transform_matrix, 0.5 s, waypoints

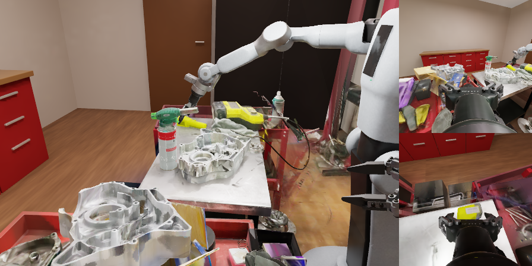R 766 -441 20, 46 -10 -88, -21 -98 0, 101. L 298 465 263, 89 -37 -27, -38 -93 2, 102. Camera 492 908 531, 12 -91 -39, -99 -13 0
right matrix: 0.862 -0.206 0.462 0.766 -0.182 -0.979 -0.098 -0.441 0.473 0.000 -0.881 0.020; gripper: 0.101
left matrix: 0.256 -0.378 0.890 0.298 -0.086 -0.926 -0.369 0.465 0.963 0.018 -0.270 0.263; gripper: 0.102

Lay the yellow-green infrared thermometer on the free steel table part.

right matrix: 0.866 -0.207 0.456 0.750 -0.182 -0.978 -0.098 -0.438 0.466 0.001 -0.885 0.074; gripper: 0.102
